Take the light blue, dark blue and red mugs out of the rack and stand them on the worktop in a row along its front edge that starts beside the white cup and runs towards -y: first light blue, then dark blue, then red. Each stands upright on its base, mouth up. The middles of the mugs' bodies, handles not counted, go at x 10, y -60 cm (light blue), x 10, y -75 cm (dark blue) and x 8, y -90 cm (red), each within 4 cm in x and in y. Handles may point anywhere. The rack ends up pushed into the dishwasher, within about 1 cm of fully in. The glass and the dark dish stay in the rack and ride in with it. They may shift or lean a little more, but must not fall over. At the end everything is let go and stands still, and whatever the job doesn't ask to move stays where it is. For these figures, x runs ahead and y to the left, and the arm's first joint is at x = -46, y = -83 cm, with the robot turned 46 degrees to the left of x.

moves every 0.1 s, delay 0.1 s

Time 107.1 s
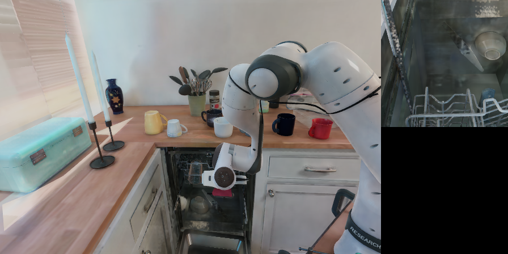C522 R530663465511564576401500514082e553517385

R500503504
R499503504
R499503504
R499503504
R499503504
R499503504
R499503504
R499503504
R499503504
R500504503
R500504502
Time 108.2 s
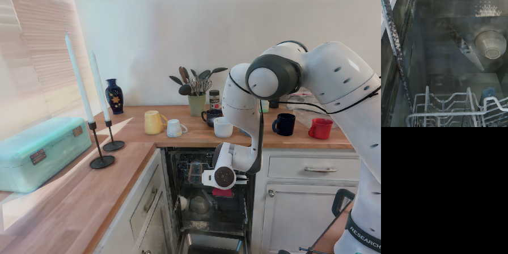C522 R530663466511564576401500514082e553517385

R500504501
R499505500
R499505500
R499505500
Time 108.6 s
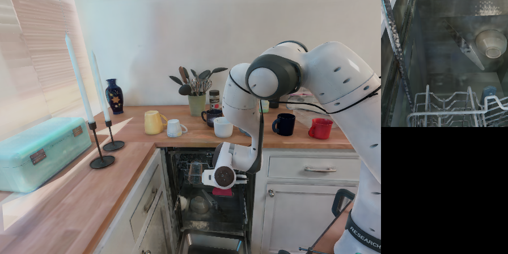C522 R530663466511564576401500515082e553517386

R499504500
R499504500
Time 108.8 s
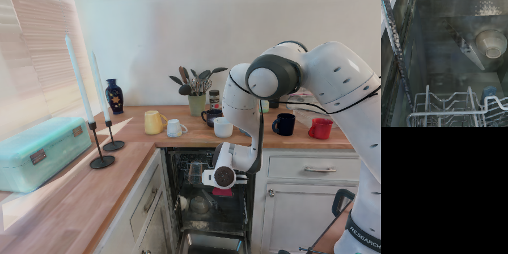C522 R530663466511564576401500515082e553517386

done
